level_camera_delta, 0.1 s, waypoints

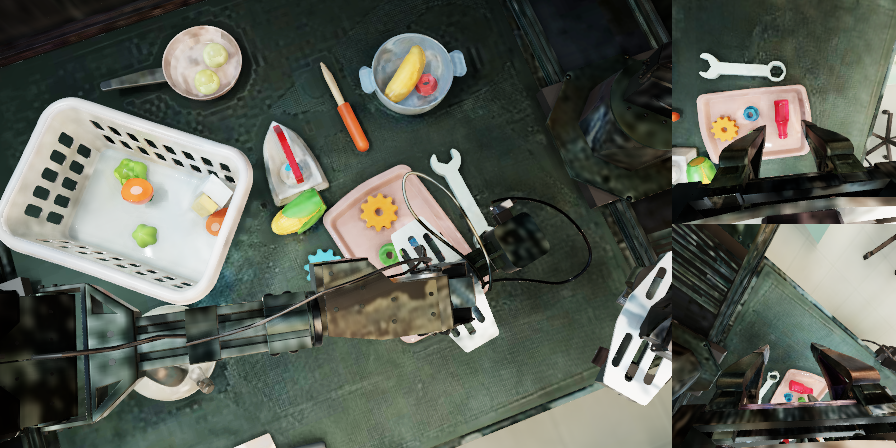R 320 586 -11, 16 98 -7, -52 3 -85, 62. L 135 628 51, 30 94 18, 52 -1 -85, 51. Camera 701, 0 98 19, 100 0 0

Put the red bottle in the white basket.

R500499501500500500501 L500546502499499503501
